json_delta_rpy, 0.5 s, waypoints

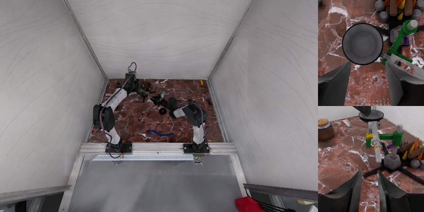R 384 48 150, 54 84 8, 84 -55 5, 23. L 468 215 185, 77 2 -63, -3 -100 -7, 49. Camera -178 4 964, 51 -1 -86, 0 -100 1

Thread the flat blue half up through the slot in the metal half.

{"right": {"position": {"x": -20.0, "y": -50.0, "z": 10.0}, "rotation": {"roll": -1.0, "pitch": 2.0, "yaw": -2.4}}, "left": {"position": {"x": -60.0, "y": -30.0, "z": 0.0}, "rotation": {"roll": 0.3, "pitch": 1.6, "yaw": -10.4}, "grip": 0.50}}
